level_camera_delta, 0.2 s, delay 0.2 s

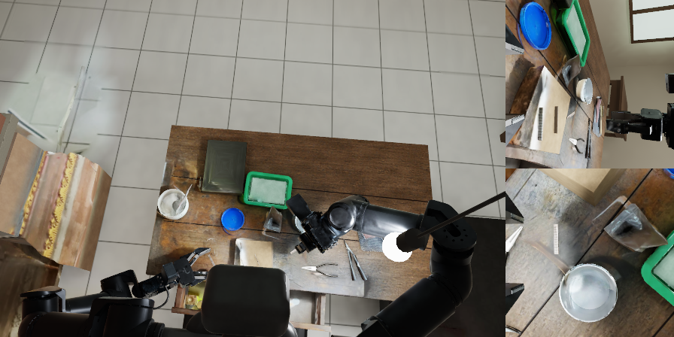R 188 1236 225, -1 100 1, 84 0 54, 60. L -121 1289 181, 87 21 44, 45 0 -89, 60. Camera 1348, 1 93 36, 100 -1 0

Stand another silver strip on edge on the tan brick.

R500500500500500500501 L490520503499497504501
